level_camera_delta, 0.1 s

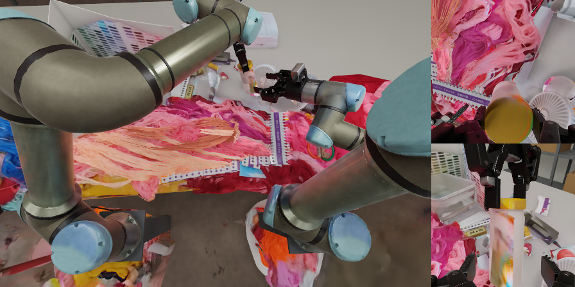R 191 624 455, -68 50 53, 61 0 79, 75. L 123 591 508, 39 87 -31, -5 36 93, 54. Camera 856, 3 95 32, 100 -3 0

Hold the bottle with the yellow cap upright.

R485513511500500500499 L500500500500500500460
